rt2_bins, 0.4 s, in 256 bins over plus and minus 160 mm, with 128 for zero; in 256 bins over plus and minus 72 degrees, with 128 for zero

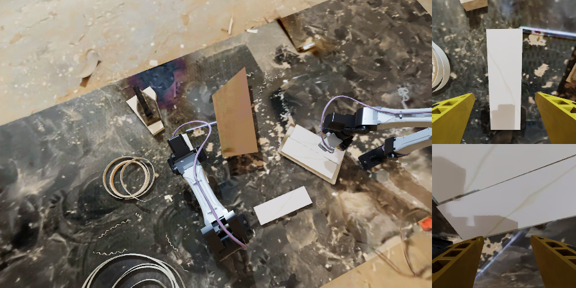R 158 -202 66, -1 1 -100, 95 31 -1, 71. L 341 425 116, 32 0 -95, 2 -100 0, 94. Camera 114 395 1023, 25 -11 -96, -42 -91 0

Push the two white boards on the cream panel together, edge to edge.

0 85 129 128 128 129 84 65 128 128 128 128 128 128 0
